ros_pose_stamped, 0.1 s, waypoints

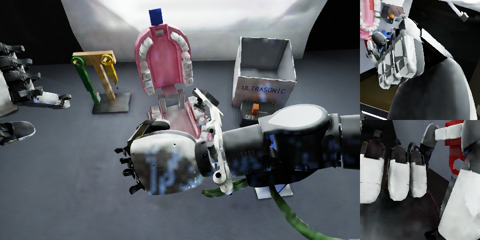R 386 91 115, 30 20 -93, 26 -96 -12, 32, tips 38 101 70, 40 44 76, 25 72 4, 39 72 -9, 54 69 -26. L 405 274 207, -1 -40 -92, 34 -87 37, 54, tips 28 -109 71, 31 -32 74, 17 -69 6, 32 -69 -7, 46 -70 -20. Camera 180 42 485, 59 3 -81, -1 -100 -5
right_pose: {position: {x: 0.3856, y: 0.0913, z: 0.1146}, orientation: {x: -0.975, y: -0.121, z: -0.167, w: 0.084}}
right_gripper: {position: 0.0322}
right_thumb: {thumb_x: 0.0382, thumb_y: 0.1007, thumb_z: 0.0697}
right_index: {index_x: 0.0402, index_y: 0.0439, index_z: 0.0764}
right_middle: {middle_x: 0.0252, middle_y: 0.0724, middle_z: 0.0042}
right_ring: {ring_x: 0.0395, ring_y: 0.0723, ring_z: -0.0086}
right_little: {little_x: 0.0544, little_y: 0.0688, little_z: -0.0258}
left_pose: {position: {x: 0.4050, y: 0.2737, z: 0.2068}, orientation: {x: 0.965, y: 0.166, z: -0.038, w: 0.199}}
left_gripper: {position: 0.0541}
left_thumb: {thumb_x: 0.0281, thumb_y: -0.1093, thumb_z: 0.0714}
left_index: {index_x: 0.0309, index_y: -0.0320, index_z: 0.0737}
left_middle: {middle_x: 0.0174, middle_y: -0.0688, middle_z: 0.0059}
left_ring: {ring_x: 0.0316, ring_y: -0.0690, ring_z: -0.0074}
left_little: {little_x: 0.0459, little_y: -0.0697, little_z: -0.0203}

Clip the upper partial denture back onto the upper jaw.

right_pose: {position: {x: 0.3817, y: 0.1210, z: 0.0876}, orientation: {x: -0.959, y: -0.184, z: -0.199, w: 0.077}}
right_gripper: {position: 0.0000}
right_thumb: {thumb_x: 0.0382, thumb_y: 0.1017, thumb_z: 0.0698}
right_index: {index_x: 0.0402, index_y: 0.0430, index_z: 0.0767}
left_pose: {position: {x: 0.4032, y: 0.2721, z: 0.2054}, orientation: {x: 0.965, y: 0.166, z: -0.040, w: 0.200}}
left_gripper: {position: 0.0585}
left_thumb: {thumb_x: 0.0282, thumb_y: -0.1089, thumb_z: 0.0714}
left_index: {index_x: 0.0311, index_y: -0.0338, index_z: 0.0732}
